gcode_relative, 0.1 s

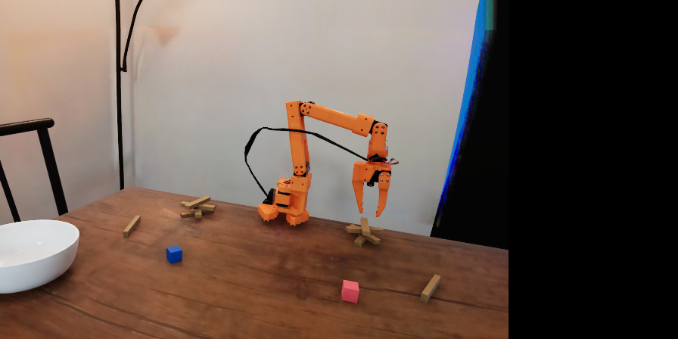R 14 174 70, 2 2 -100, -10 -99 -2, 23. Camera 635 88 275, -94 -23 -24, -26 96 8

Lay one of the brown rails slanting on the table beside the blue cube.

G91 G1 X-1.3 Y-0.4 Z-2.3 A0.1 B0.0 C1.6 S22.7
